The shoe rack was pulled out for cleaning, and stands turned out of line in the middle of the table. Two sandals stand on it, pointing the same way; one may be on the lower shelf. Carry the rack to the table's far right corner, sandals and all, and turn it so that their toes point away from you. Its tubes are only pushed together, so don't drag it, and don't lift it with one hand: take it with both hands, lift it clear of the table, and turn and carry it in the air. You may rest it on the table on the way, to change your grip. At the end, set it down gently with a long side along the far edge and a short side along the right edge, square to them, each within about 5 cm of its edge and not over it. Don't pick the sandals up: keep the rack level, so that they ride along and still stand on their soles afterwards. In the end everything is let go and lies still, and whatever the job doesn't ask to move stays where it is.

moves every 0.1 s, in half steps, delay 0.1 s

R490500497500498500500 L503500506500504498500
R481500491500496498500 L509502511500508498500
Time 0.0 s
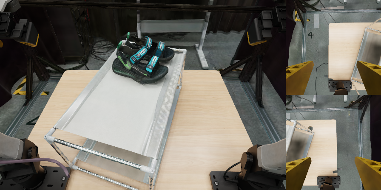C546 R585562357502587549600498499094 L407565364500589545600501498094

R454502480501488496500 L520504529503518494495
R434498467503484494500 L530502543507530491495
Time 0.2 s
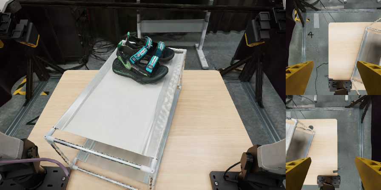C546 R582563357501588548600498502094 L407565365501590544600501497093

R416496448507480493491 L544500559510542485492
R410498435507480493491 L556498564512550484494
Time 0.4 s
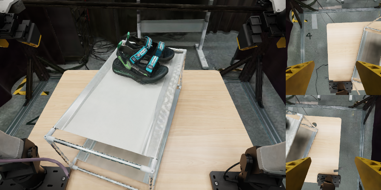C546 R575564355498588548599497510092 L408567368505590544600498492089

R413504425505480493491 L563494569517554482491
R420510422505482495495 L567488570521556483493
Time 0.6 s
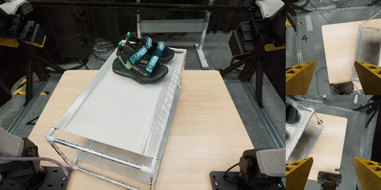C546 R564564347494587549597494522083 L412570374516589542597493478082

R430518420505484497492 L569486568521558481491
R437522417506484497494 L569488568521558481494
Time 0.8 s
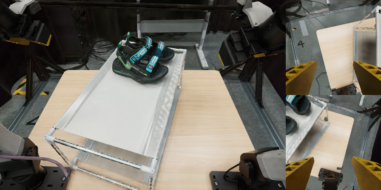C546 R556566340490587548594493532078 L416571379525587542594490466076

R445528414508484499491 L572492566523560479491
R451530417510484501494 L572492564525560479494
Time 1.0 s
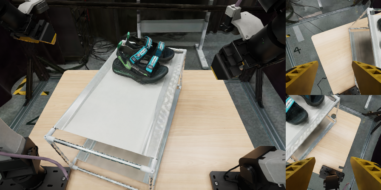C546 R549569332486587548590491543072 L420573384534585540588486455070

R457534417512486504489 L574494563525558479491
R458536422513486506492 L574494563527558478493
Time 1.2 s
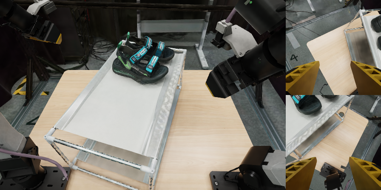C546 R545572325481586547585490551068 L423575388541583538583484446066

R458536428518490513490 L576498561527558478491
R453534433522492519493 L577502559528558476494
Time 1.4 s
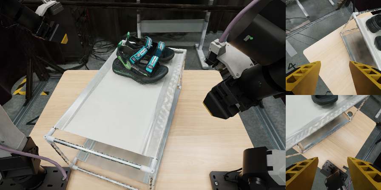C546 R540576316475585546578489562060 L427577393550580535574482435060

R450530437524498528500 L579506557528556476500
R446524438525502536500 L579508555530556474500
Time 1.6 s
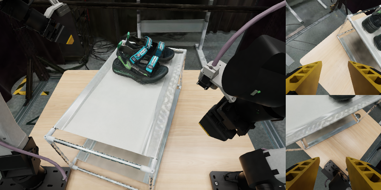C546 R534581305467582546569488571055 L433581398560575529562480424056

R442522437525504542500 L581512554530554472500
R437520433522506547500 L583516554532554472500
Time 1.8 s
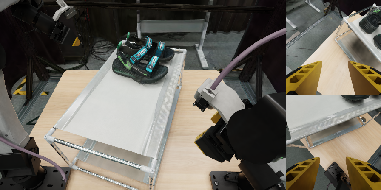C546 R531584300462579548566487574055 L437584401565572525554480418056

R435520428521506553500 L586524550532554470500
R438522425518506557500 L588528549532552470500
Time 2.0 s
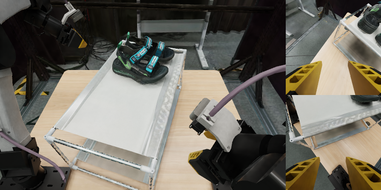C546 R526588293454573551564487576055 L442588405572567520542481411056

R439532429520506559500 L591536545533552468500
R441538433520508559500 L595540543533550468500
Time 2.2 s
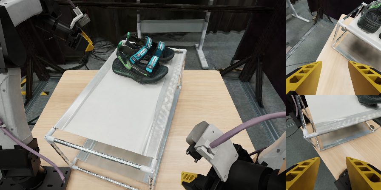C546 R520593283445562556564489576055 L450595410579560512527484405056

R446542454521510553500 L592542535533546468500
R450544469519510549500 L587542526530542470500
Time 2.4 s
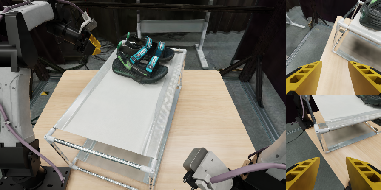C546 R516599278440552561566490574055 L456601413583555505515487402056

R461528487515508540500 L568522518526534473500
R470514496512506532500 L553506513523524477500
